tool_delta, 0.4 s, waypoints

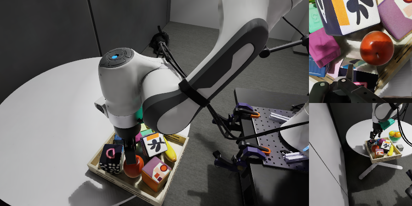R -74 530 315, 0 100 0, 15 0 -99, 89. Camera 686, 0 70 71, 100 0 0

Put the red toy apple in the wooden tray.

done
